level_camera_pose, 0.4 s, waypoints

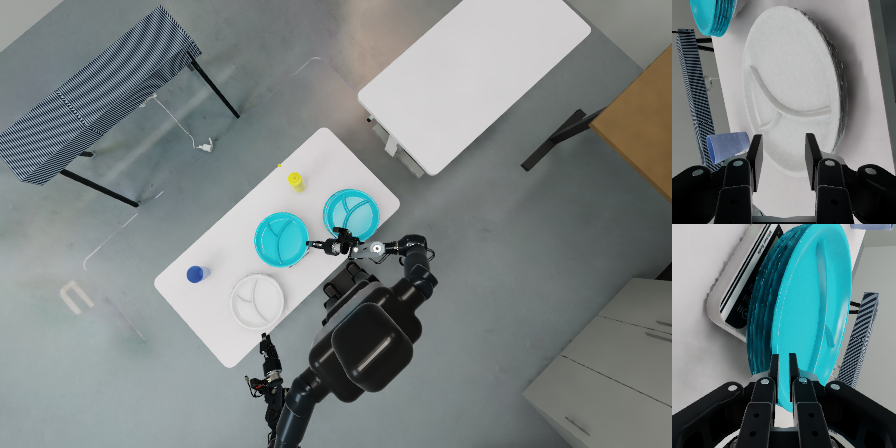R -129 1354 28, -81 58 12, -57 -82 8, 11. L -317 1329 -390, -35 57 74, 24 82 -52, 35. Camera 1461, 0 100 9, 100 0 0
R468839257419558512443418508011 L421832153465557574524582448035

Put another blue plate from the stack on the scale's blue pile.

R480834257420558514443418510021 L421832153465557574524582448036
